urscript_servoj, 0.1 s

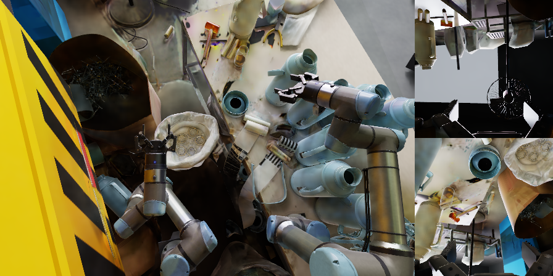R joints 72 -97 98 -128 -57 -36, 612 -218 1015, 65 37 -67, -49 87 0, 87. L joints -59 -216 140 -104 50 3, 549 281 949, 99 -15 -1, 15 99 4, 88. Camera 267 214 1782, 23 -13 -96, -19 -98 9
servoj([1.2542, -1.7004, 1.7149, -2.2394, -0.9924, -0.6208]) # right
rq_move(0) # right
servoj([-1.0321, -3.7776, 2.4367, -1.8126, 0.8725, 0.0550]) # left
rq_move(0) # left

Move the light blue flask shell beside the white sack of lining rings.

servoj([-1.0555, -3.8297, 2.3722, -1.8684, 1.0070, 0.0192]) # left
